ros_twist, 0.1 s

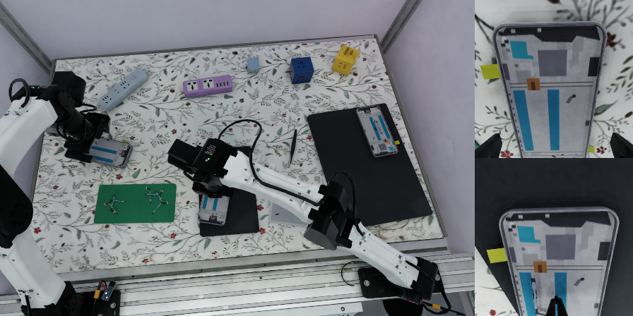R 266 47 30, 2 4 -100, -24 -97 -5, 2. L 419 373 41, 0 0 -100, 95 -32 0, 92. Camera 62 1 790, 36 -2 -93, -8 -100 0

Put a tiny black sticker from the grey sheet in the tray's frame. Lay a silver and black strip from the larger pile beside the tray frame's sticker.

right_twist: {linear: {x: 0.000, y: 0.000, z: 0.000}, angular: {x: 0.00, y: 0.00, z: 0.00}}
right_gripper: {position: 0.002}
left_twist: {linear: {x: 0.003, y: 0.003, z: -0.001}, angular: {x: 0.00, y: 0.00, z: 0.00}}
left_gripper: {position: 0.094}
